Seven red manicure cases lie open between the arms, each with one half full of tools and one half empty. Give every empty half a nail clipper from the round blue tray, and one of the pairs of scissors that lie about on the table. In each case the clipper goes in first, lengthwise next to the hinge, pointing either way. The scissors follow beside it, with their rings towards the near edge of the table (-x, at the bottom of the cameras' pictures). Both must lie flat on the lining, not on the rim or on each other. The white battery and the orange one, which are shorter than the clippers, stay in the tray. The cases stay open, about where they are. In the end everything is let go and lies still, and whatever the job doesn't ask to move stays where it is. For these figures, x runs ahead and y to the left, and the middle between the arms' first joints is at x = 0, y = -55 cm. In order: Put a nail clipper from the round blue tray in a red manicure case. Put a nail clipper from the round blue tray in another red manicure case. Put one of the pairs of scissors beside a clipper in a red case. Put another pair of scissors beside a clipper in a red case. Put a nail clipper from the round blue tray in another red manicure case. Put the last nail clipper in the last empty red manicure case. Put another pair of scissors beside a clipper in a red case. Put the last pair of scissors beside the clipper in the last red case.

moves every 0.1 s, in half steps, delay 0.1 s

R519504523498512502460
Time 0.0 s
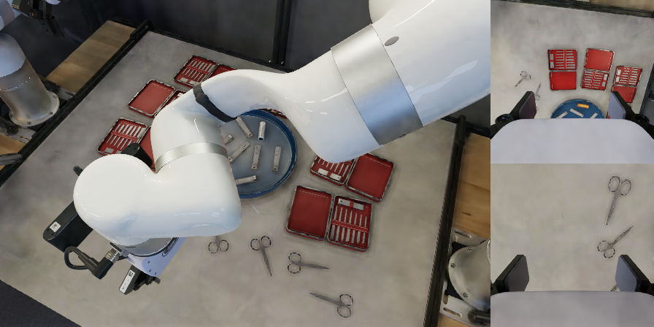C557 R467651296499599513445510417089e567548299 L426596379495599511535492593089e334540414

R535510548497524504460
R560516582498538502460
R578522597493548503468
R583522608493550503480
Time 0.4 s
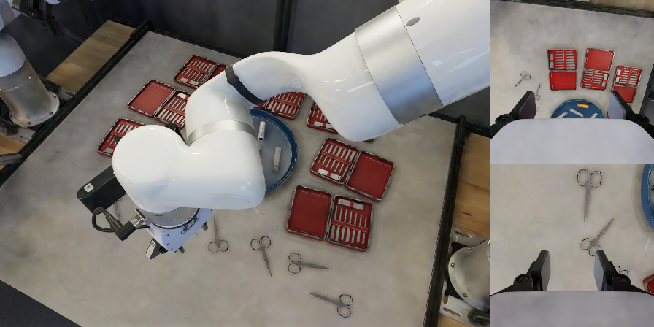C557 R477654311498600510425505434037e573544301 L426596379495599511535492593089e334540414

R585524606494550501490
R582524600494550501500
R584522602496550501500
R581522603496552501500
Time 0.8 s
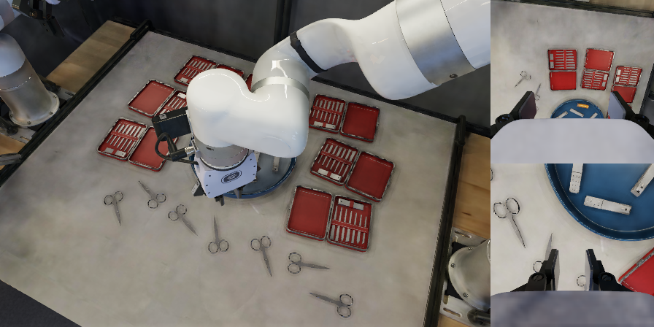C557 R494658333499600506405501467028e582541304 L426596379495599511535492593089e334540414

R582522602494552501500
R582522602494550499500
R581522603494550499500
R559516578496538499500
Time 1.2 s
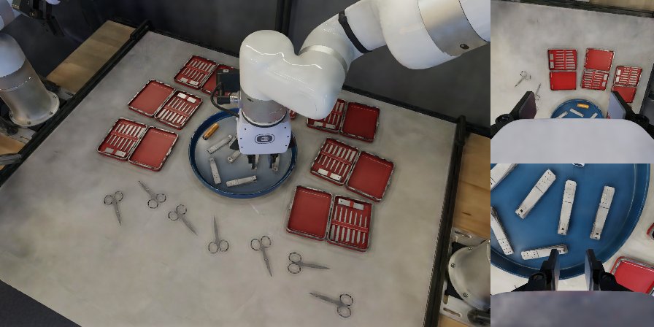C557 R510662354499600501400499505028e586540308 L426596379495599511535492593089e334540414

R544512555496528499500
R517506523498512500500
R507502509
hold
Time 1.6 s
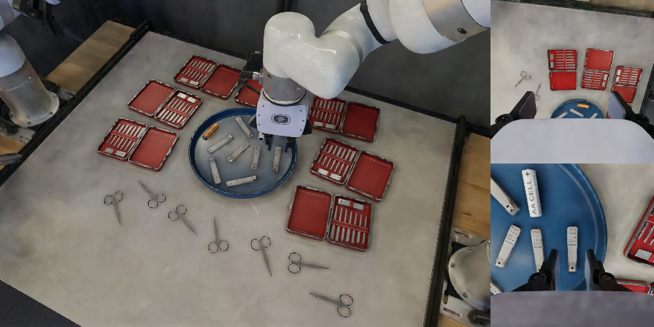C557 R516664362500600500402500518028e586540310 L426596379495599511535492593089e334540414

hold
hold
R499528494
R498556488
R506550487
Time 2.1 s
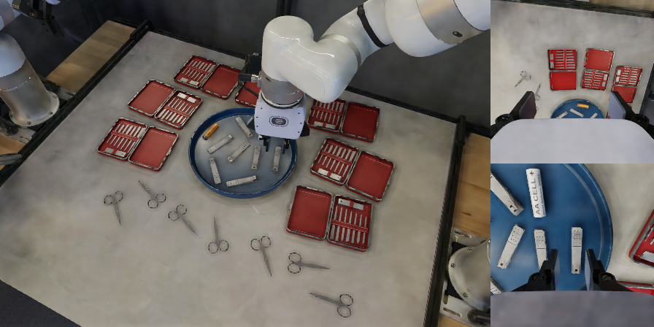C557 R515669361500600500402500518028e584541311 L426596379495599511535492593089e334540414

R505526495
R500510500
R502508500
hold
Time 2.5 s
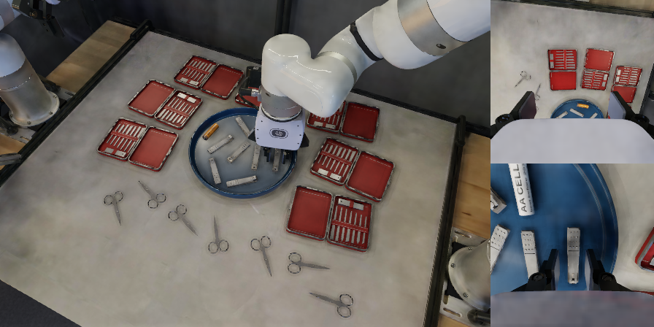C557 R516673360500600500402500517028e582543313 L426596379495599511535492593089e334540414

hold
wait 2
R500502500500502502500
R500504500
R502504500
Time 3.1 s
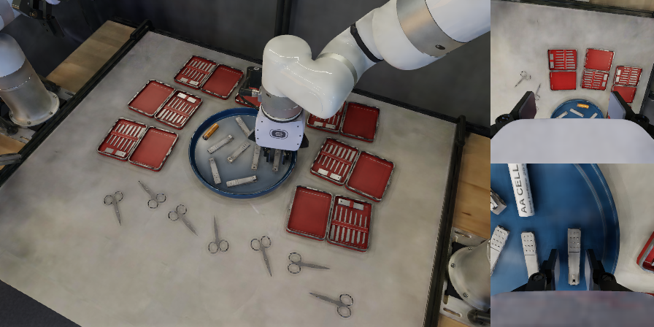C557 R516673360500600500402500518028e582543313 L426596379495599511535492593089e334540414

R500504500
hold
R500504500
R500504500
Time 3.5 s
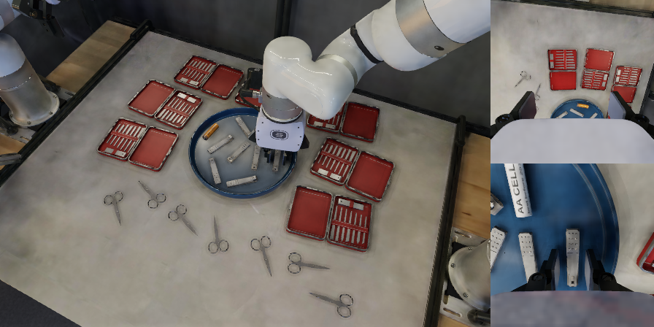C557 R516674360500600500402500518028e581543313 L426596379495599511535492593089e334540414

R500504500
R500504500
R498504500
R498504500
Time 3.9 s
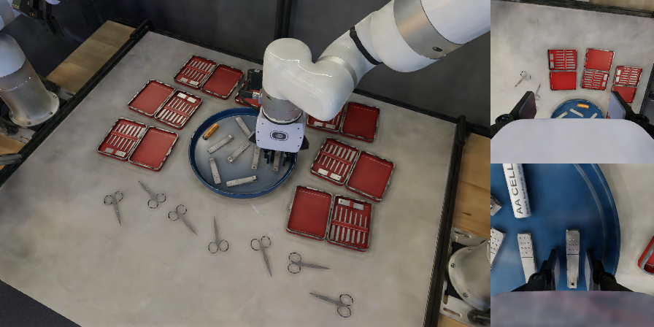C557 R516675360500600500402500518028e581543313 L426596379495599511535492593089e334540414

R500504500
R500504500
R500506500
R500500500
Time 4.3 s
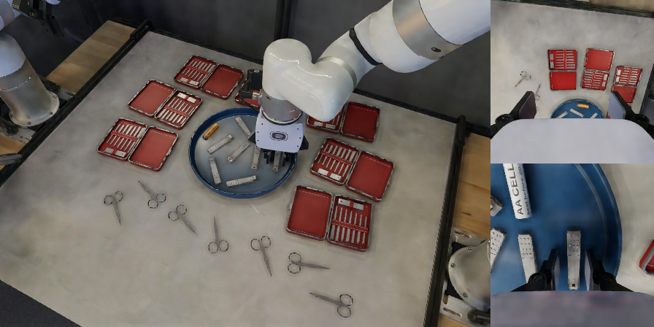C557 R515675360499600500402499518028e581543313 L426596379495599511535492593089e334540414

R500500500
R500500500
hold
hold
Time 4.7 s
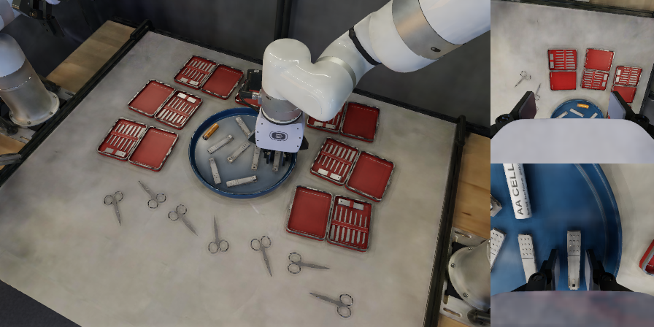C557 R516675360500600500402500518028e581543313 L426596379495599511535492593089e334540414

R500498500
R500496500
R500498500500500500473
R500500500500500500473
R498500500502500500484
R498500500502500500489
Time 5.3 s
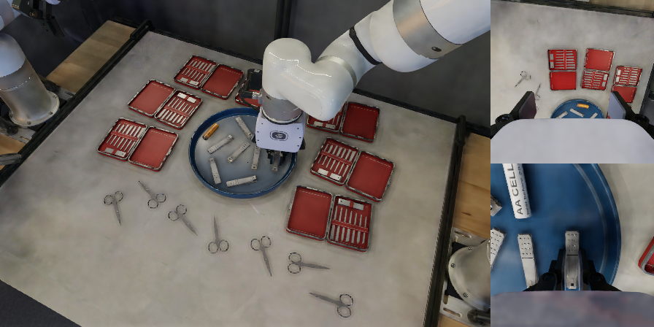C557 R516675360500600500402499518012e581543313 L426596379495599511535492593089e334540414

R500500498500500500489
R500500500500500500489
hold
R500478500
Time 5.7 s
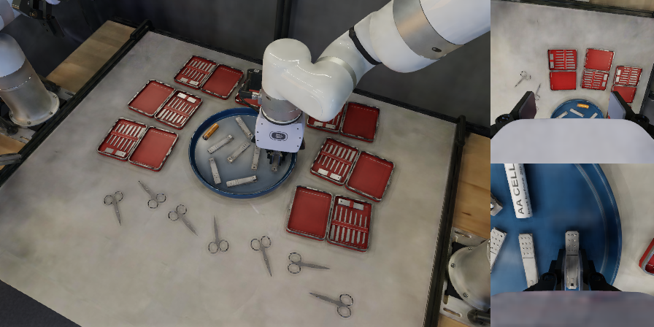C557 R516675360500600500402499518012e582543313 L426596379495599511535492593089e334540414

R500458500
R518452517
R538456530500504502490
R568476547500510500490
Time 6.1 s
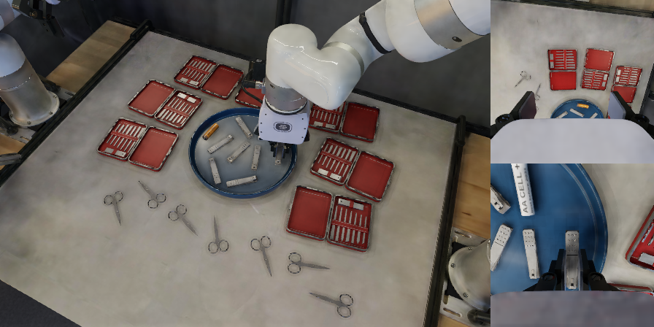C557 R520666362500600500402500519012e587540311 L426596379495599511535492593089e334540414

R584494557502508500490
R594502559500510500490
R592500559500512500490
R590500560500510500490
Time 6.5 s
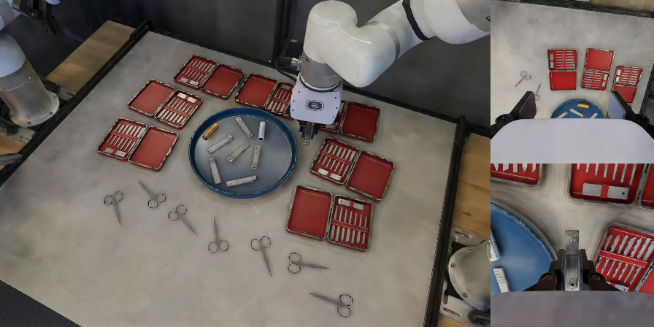C557 R539666375500600500403500524012e593538311 L426596379495599511535492593089e334540414

R590500558500510500490
R590510560500510500490
R590522560500510500490
R572528545500508498490
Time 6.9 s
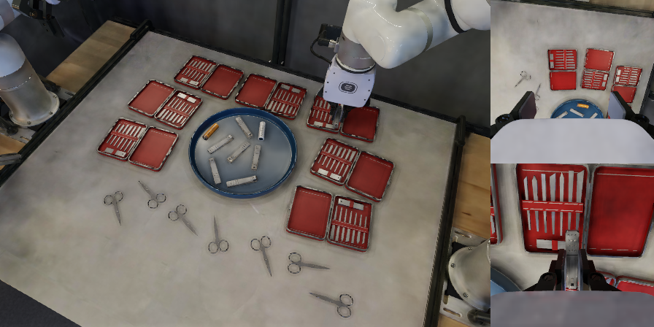C557 R558668388500600500405499530012e595539313 L426596379495599511535492593089e334540414

R550526532500506500490
R520514515
R507504505
hold
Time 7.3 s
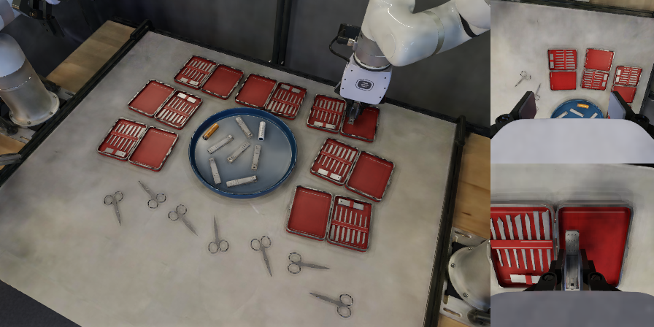C557 R564671391500600500405500533012e595540317 L426596379495599511535492593089e334540414

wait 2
R498510500
R500520500
R502518498
R502510498
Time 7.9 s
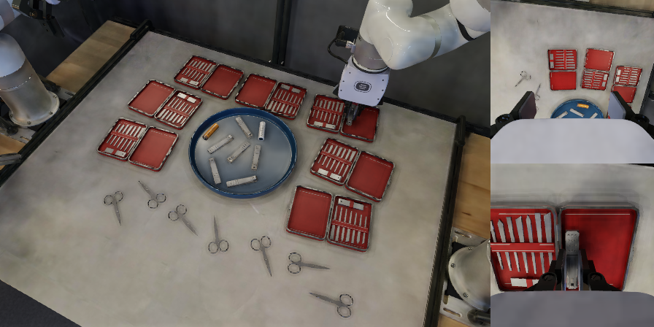C557 R564674392500600500405499533012e594541318 L426596379495599511535492593089e334540414

R500504500500500498514
R500502500500500498507
hold
hold
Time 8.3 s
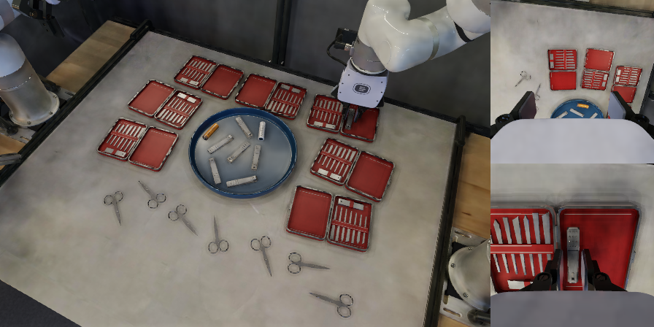C557 R564674392500600501405500533019e594541319 L426596379495599511535492593089e334540414

hold
hold
R500480500
R500458500
R472454496502506502508
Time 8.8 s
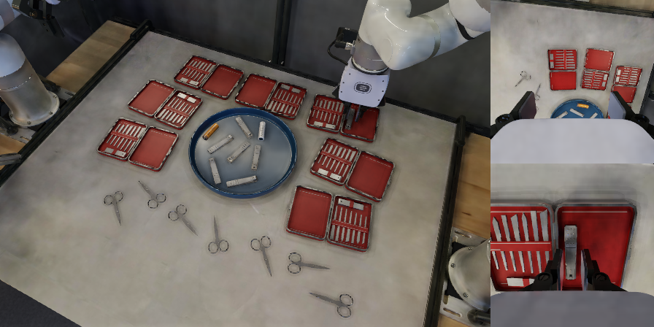C557 R564671391501600500405501533019e594540317 L426596379495599511535492593089e334540414

R448460484500510502508
R416478469500510500506
R394492466502514500500
R387500458500512500500
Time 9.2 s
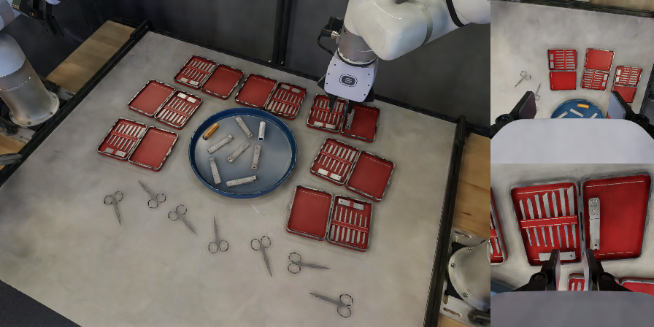C557 R548666386500600500410500544026e593539314 L426596379495599511535492593089e334540414

R391500461500514500500
R391500461500514500500
R389500461500514500500
R389498461502514502500
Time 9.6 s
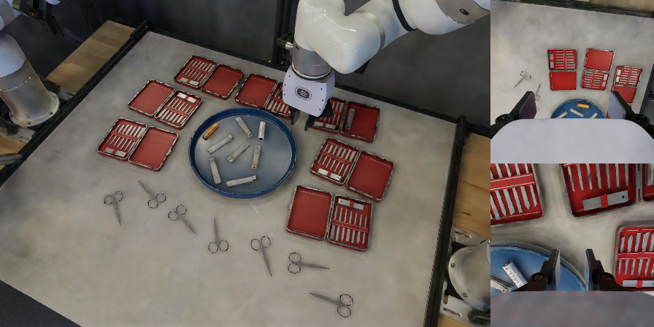C557 R525666377501600500417501555027e585542314 L426596379495599511535492593089e334540414

R389498461502514502500
R391498461500516500500
R388498463500516500500
R411494472500510502500
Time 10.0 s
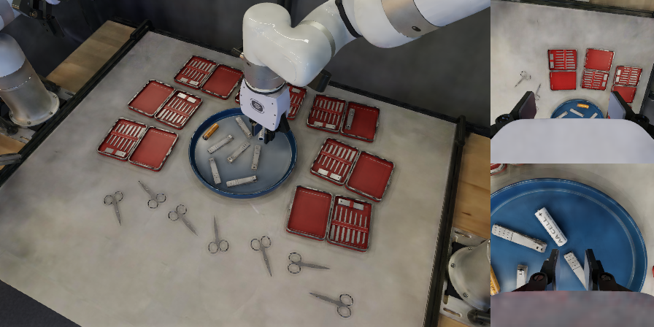C557 R502666369501600500425500566027e576546315 L426596379495599511535492593089e334540414

R436492480500506502500
R471494493
R490498498
hold
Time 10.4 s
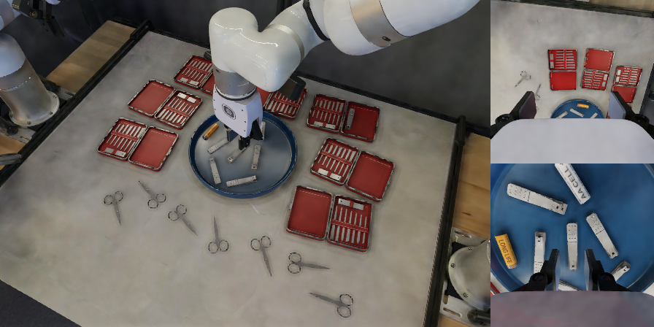C557 R494665366500600500427500568027e571549315 L426596379495599511535492593089e334540414

hold
R502528500
R502558502
R508554499
R507530497
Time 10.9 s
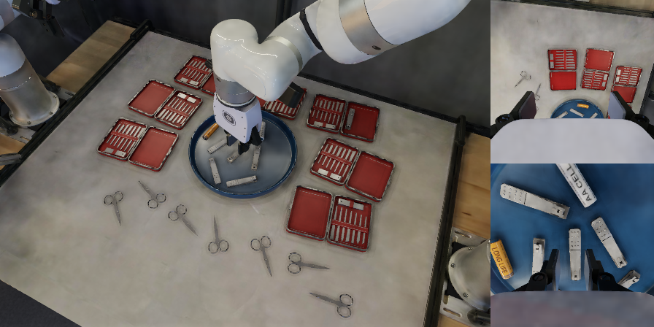C557 R494672366500600500427500568027e569551316 L426596379495599511535492593089e334540414

R498512500
R500510498
R500504498500500500474
R500502500500500500474
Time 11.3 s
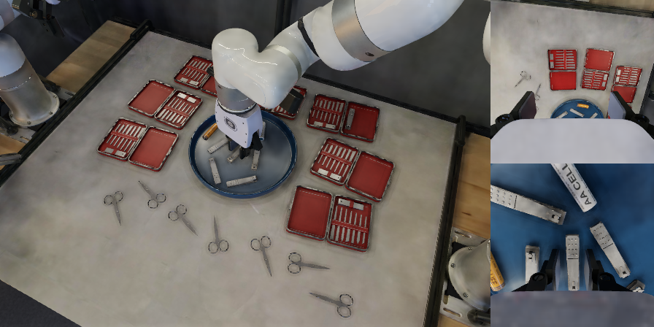C557 R495675366500600500427500568021e568552317 L426596379495599511535492593089e334540414

R500502500500500500484
R500500498500500500489
R500500498500500500489
R500502500500500500489
R500480500
R500458498
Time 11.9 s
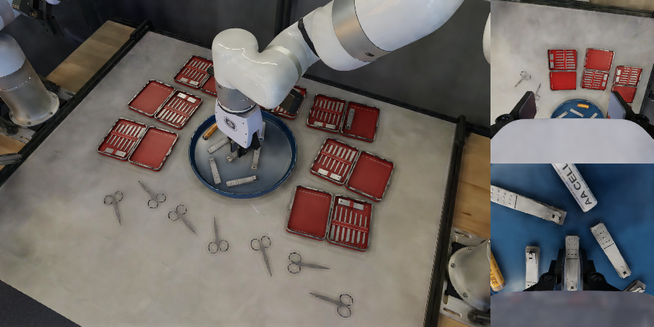C557 R495674366501600499427501568013e568552317 L426596379495599511535492593089e334540414

R506450529502494500490
R514456555502488500490
R528476591502486502490
R536490611500480502490
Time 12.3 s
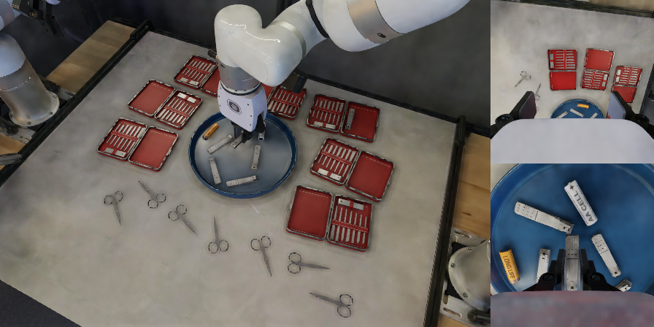C557 R498665376500600500420500561013e571551319 L426596379495599511535492593089e334540414

R541500616500482500490
R535498617502482502490
R535508615500480502490
R537520617500480500490
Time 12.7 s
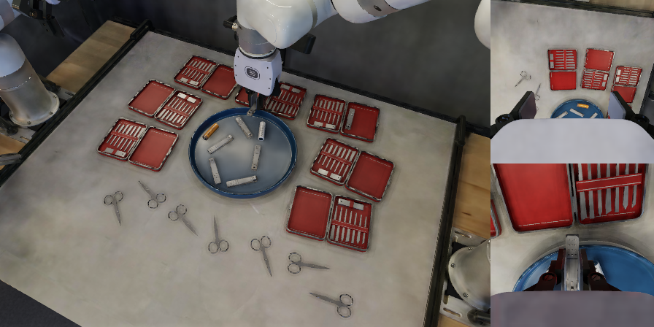C557 R507667401500600499411500546012e572557329 L426596379495599511535492593089e334540414

R527526589502486500490
R515524561502492502490
R504512527
R501502508
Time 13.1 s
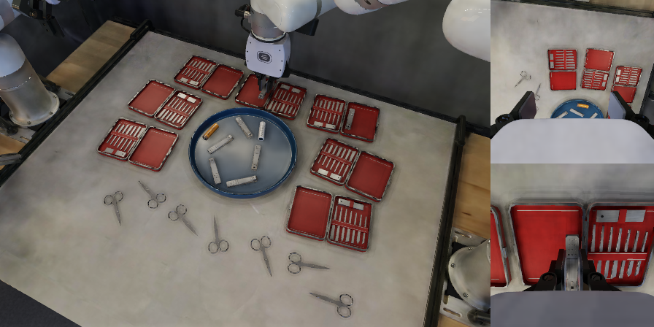C557 R512672414500600500408500540012e571563337 L426596379495599511535492593089e334540414

R496496501
hold
hold
hold
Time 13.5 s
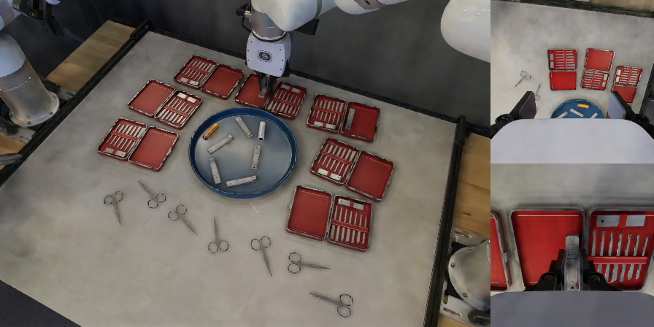C557 R512671415500600500408500540012e571564338 L426596379495599511535492593089e334540414

hold
R500510500
R498520500
R500518498
R500512498
R500504500500498500514
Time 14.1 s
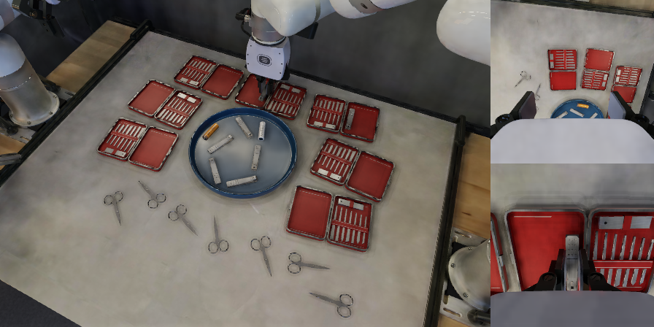C557 R512674415500600500408500539012e571565338 L426596379495599511535492593089e334540414

R500502498500498498507
hold
hold
hold
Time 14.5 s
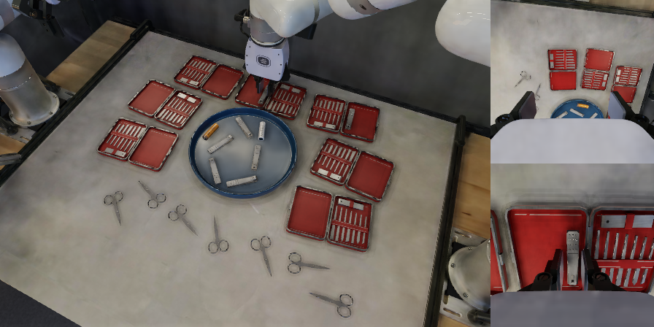C557 R511674414500600500408500539019e571565338 L426596379495599511535492593089e334540414

hold
R502480502
R502458502
R494452475502498502508
R490458446502494502508
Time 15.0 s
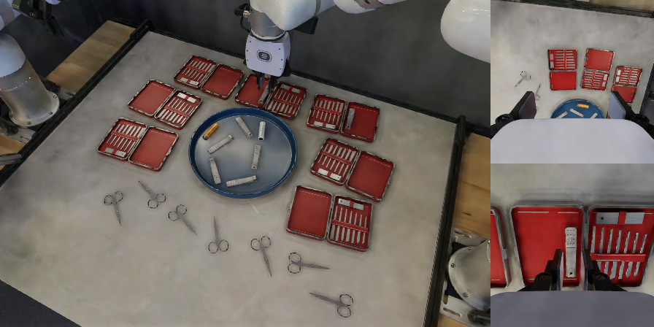C557 R512669414500600500408500539020e572562336 L426596379495599511535492593089e334540414

R487482401498486500506
R482498378498484500500
R484504366498484498500
R488504369498484498500
